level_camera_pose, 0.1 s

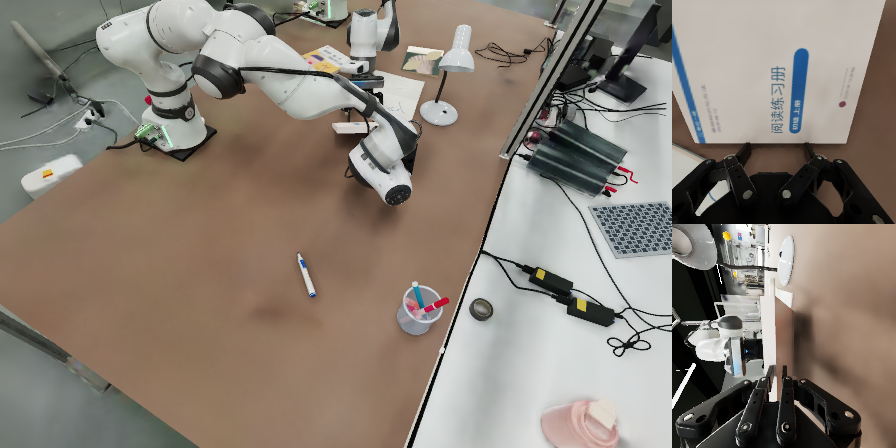R 164 774 926, -7 28 96, 4 96 -28, 19. L 142 856 1094, 4 93 -38, -100 0 -10, 88. Camera 862, 5 80 59, 100 -6 0
R541694482493528596504596472019 L535714524504593462400500490088

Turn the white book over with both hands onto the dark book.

R541694484491519598501598481019 L536713521504591458400500491089
